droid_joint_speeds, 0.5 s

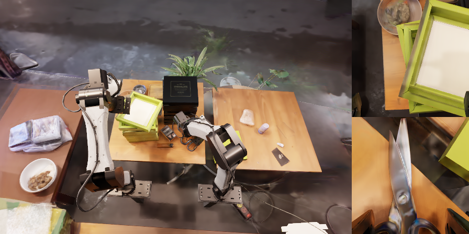R joints 35 103 56 -39 29 79, 298 -111 28, 33 -36 -87, -71 -71 2, 66. L joints 13 77 99 -84 5 12, 274 266 317, 47 1 -88, -1 -100 -2, 98. Camera -162 10 1000, 51 1 -86, 5 -100 3

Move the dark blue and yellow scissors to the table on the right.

[0.00, 0.07, -0.05, 0.11, 0.00, -0.01, 0.42, 0.00, 0.00, 0.00, 0.00, 0.00, 0.00, 0.00]
